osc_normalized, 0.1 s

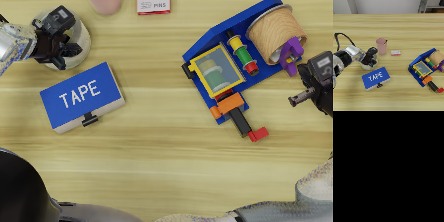R 330 -305 81, 74 43 -52, -50 86 0, 0. L 394 122 47, 37 -32 -87, 66 75 0, 21. Camera 1 -204 877, 30 15 -94, 6 -99 -14

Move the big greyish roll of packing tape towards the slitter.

[0.000, 0.000, 0.000, 0.000, 0.000, 0.000, 1.00, 0.008, 0.001, 0.031, -0.003, -0.007, 0.011, 1.00]
